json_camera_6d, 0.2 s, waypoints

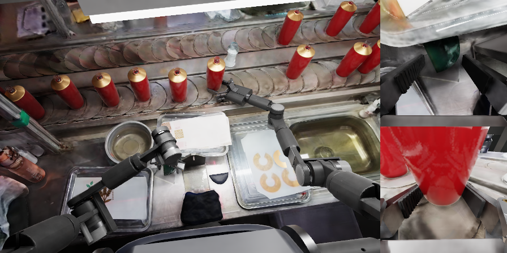R 111 -201 1198, -74 -38 55, 62 -69 36, 65. L -89 182 1041, 0 48 88, 98 18 -10, 71. Camera 1171, 0 -44 -90
{"right": {"position": [0.111, -0.201, 1.198], "rotation": [-0.242, -0.608, -0.756, 0.623, -0.695, 0.359], "gripper": 0.065}, "left": {"position": [-0.089, 0.182, 1.041], "rotation": [0.202, -0.859, 0.470, 0.979, 0.177, -0.097], "gripper": 0.071}}

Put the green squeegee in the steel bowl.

{"right": {"position": [0.111, -0.201, 1.198], "rotation": [-0.242, -0.608, -0.756, 0.623, -0.695, 0.359], "gripper": 0.025}, "left": {"position": [-0.089, 0.182, 1.041], "rotation": [0.201, -0.859, 0.470, 0.980, 0.176, -0.097], "gripper": 0.069}}
